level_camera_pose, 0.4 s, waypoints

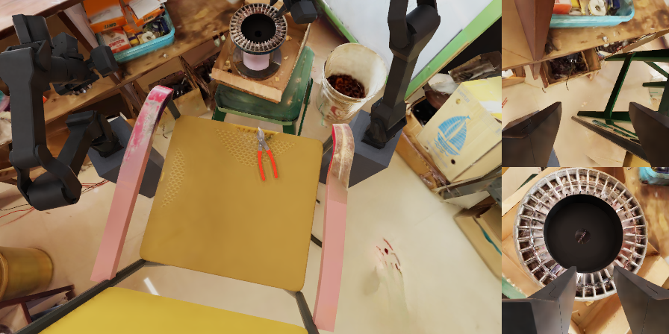R 69 639 592, -44 90 -4, -40 -16 90, 32. L -392 702 439, 26 84 48, 91 -38 17, 58. Camera 903, 0 97 25, 100 0 0
R517660398456590496460484590032 L402676360526584548591462517058

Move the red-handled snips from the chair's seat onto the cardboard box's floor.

L423668360544585528587465466059
